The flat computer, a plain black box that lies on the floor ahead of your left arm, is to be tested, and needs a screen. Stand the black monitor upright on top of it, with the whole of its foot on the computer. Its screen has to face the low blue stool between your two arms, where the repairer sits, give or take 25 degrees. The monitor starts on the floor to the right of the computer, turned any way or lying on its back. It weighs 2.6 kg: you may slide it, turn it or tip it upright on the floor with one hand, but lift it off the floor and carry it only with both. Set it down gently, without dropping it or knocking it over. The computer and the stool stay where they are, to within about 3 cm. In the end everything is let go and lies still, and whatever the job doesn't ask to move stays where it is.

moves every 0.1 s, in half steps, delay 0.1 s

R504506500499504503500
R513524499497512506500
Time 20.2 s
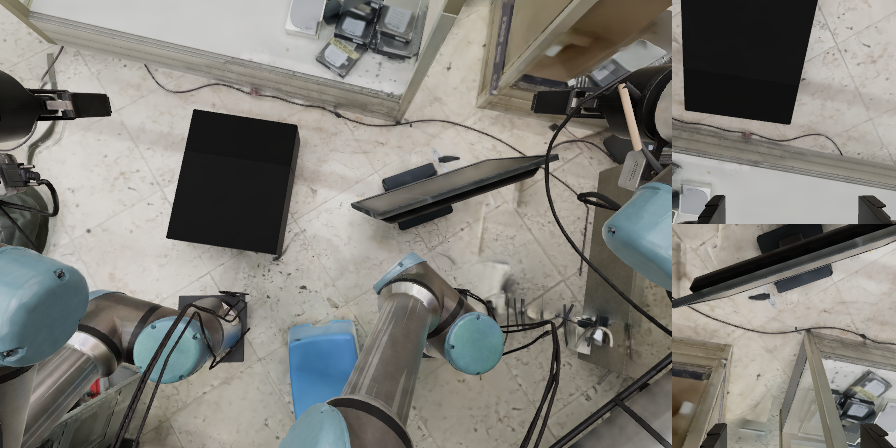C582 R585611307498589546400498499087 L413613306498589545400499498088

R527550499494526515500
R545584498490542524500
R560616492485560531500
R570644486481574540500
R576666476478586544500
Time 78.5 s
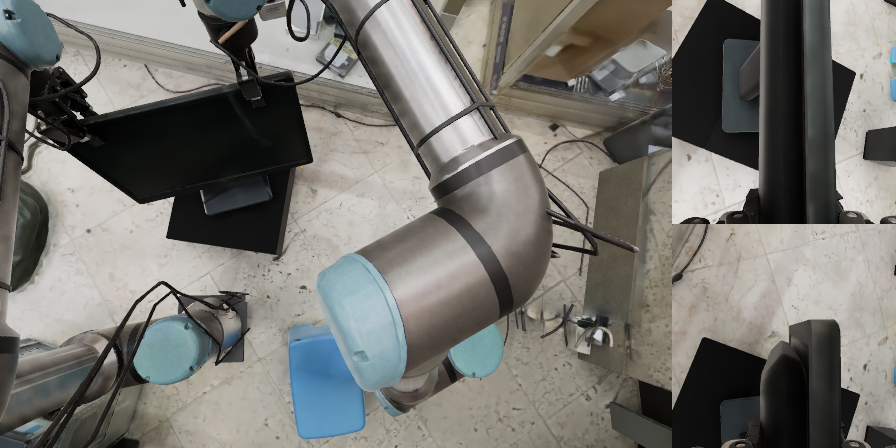C582 R467652329510596472521471407044 L394654311527594477522471407045

R495506503 L493508499
R495506503 L493506499
R495506503 L493506499
R495506503500498500490 L493506499
R495506503 L493506499
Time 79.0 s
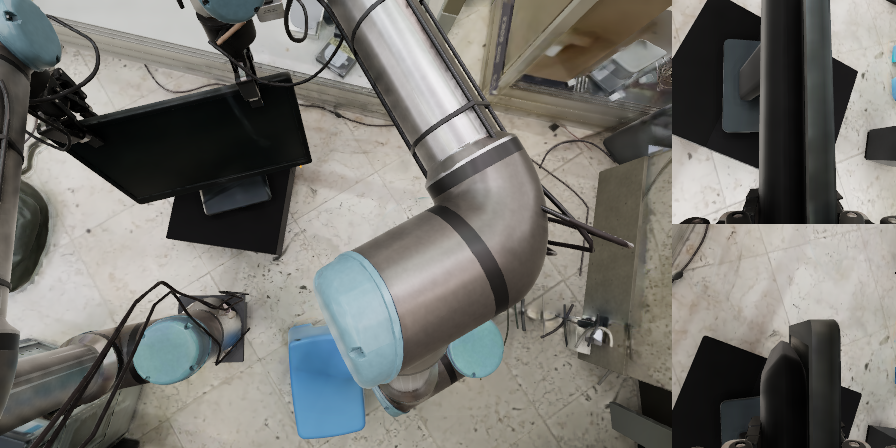C582 R466653330510595472521470407044 L393656311527594477523471407045

R495506503 L493506499
R495506503 L493506499
R495506503 L493506499
R495506503 L493506499
R496504502 L493506499
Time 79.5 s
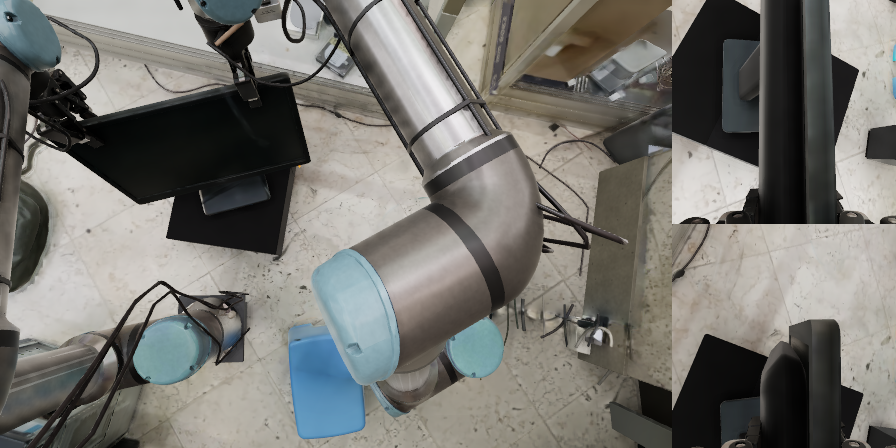C582 R466654330511595472522470407044 L393656311527594477523471407045

R496502502 L496504500
L496502500
hold
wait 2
R502500499500500500540 L497500499500498500540
R502500499500500500540 L499500498500498500540
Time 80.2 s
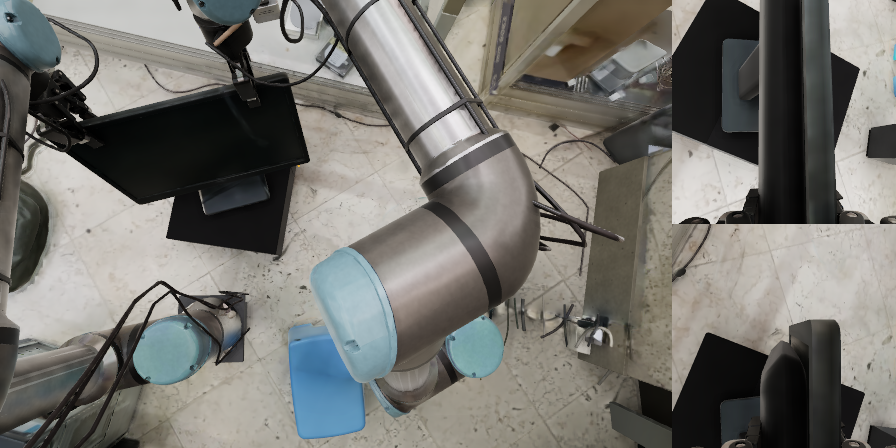C582 R465655330511595472522471407044 L392657311527594477522471407045

R502500499500500500540 L499500498500498500540
R503500501500500500540 L500500500500498500540
R502500499500500500540 L500500500500500500540
R502500499500500500527 L503500501500500500527
R502500499500500500514 L503500501500500500513
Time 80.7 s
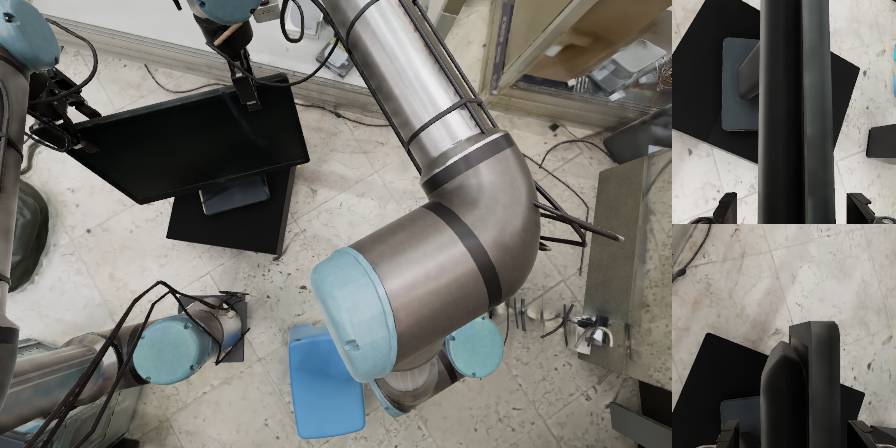C582 R465655330511596472522471407079 L391657311527594477523471407080

hold
hold
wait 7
R497488504 L495488503
R497476506 L491476505
R494466510 L489466509
